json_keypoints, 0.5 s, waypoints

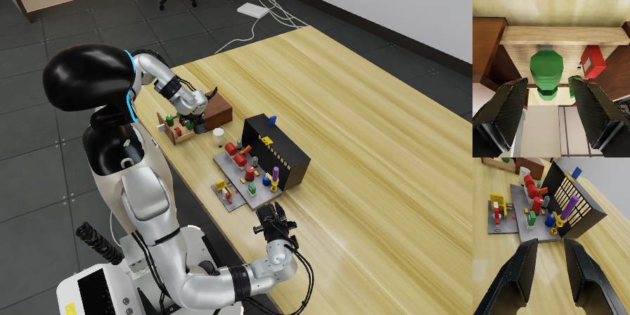R 266 -175 120, 44 84 -32, 87 -30 41, 27. L 243 283 60, -3 51 -86, -100 -5 0, 44. Camera -16 -480 790, 33 56 -76, 86 -51 0
{"right": {"points": [213.8, -275.6, 158.7, 245.9, -167.8, 110.8, 286.7, -181.7, 129.9]}, "left": {"points": [247.0, 222.4, 163.1, 211.7, 281.4, 59.6, 275.2, 284.8, 59.5]}}

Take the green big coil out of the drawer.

{"right": {"points": [213.8, -276.2, 158.9, 245.6, -168.2, 111.0, 286.6, -182.1, 130.4]}, "left": {"points": [247.2, 231.3, 147.0, 212.9, 290.3, 43.5, 275.2, 293.7, 43.6]}}
